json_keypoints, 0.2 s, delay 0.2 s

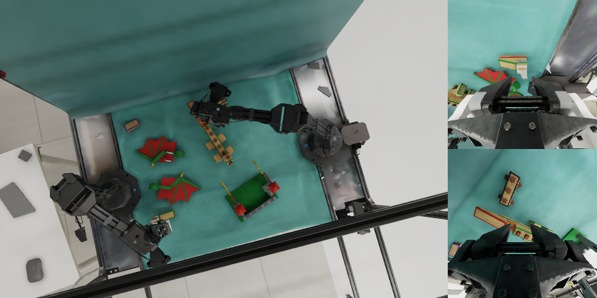R 204 -17 136, 3 -14 -99, -67 -74 9, 48. L -166 322 115, 26 2 -97, -8 100 0, 49. Camera -94 22 1495, 12 -4 -99, -24 -97 1
{"right": {"points": [201.4, 0.3, 254.8, 227.3, 8.3, 133.0, 181.6, -42.3, 139.2]}, "left": {"points": [-196.4, 319.0, 230.5, -168.5, 355.9, 114.6, -163.1, 287.4, 114.4]}}

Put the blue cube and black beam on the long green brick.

{"right": {"points": [260.2, 1.7, 213.0, 302.4, -13.1, 96.4, 238.3, -39.4, 97.2]}, "left": {"points": [-196.4, 319.1, 230.6, -168.6, 356.5, 114.6, -163.1, 286.9, 114.5]}}
